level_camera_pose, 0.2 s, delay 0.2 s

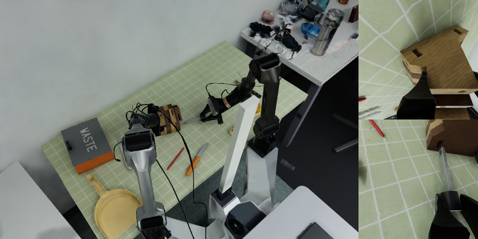R 119 1119 871, -74 67 -8, -29 -20 93, 27. L -84 1063 817, 36 70 62, -24 -57 79, 64. Camera 1147, 0 79 61, 100 0 0
R530780468426567492471480593027 L479766454536570562476443579064

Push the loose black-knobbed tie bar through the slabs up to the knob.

R529780467427568492471481594016 L479766454536570562476443579053
